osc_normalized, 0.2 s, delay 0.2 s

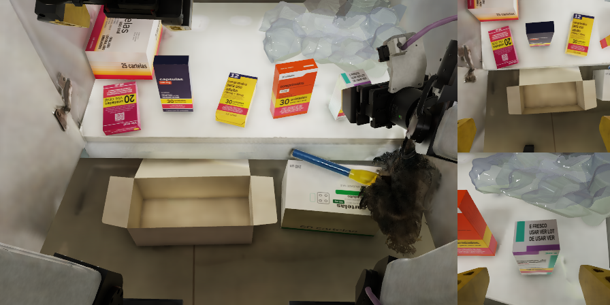R 357 -225 256, 83 23 -50, 26 -97 0, 69. L 271 125 455, 44 2 -90, -2 -100 -3, 94. Camera -89 3 711, 57 2 -82, 2 -100 -1

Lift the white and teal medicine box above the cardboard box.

[0.046, 0.021, -0.054, 0.001, 0.011, 0.003, -0.43, 0.000, 0.000, 0.000, 0.000, 0.000, 0.000, -1.00]
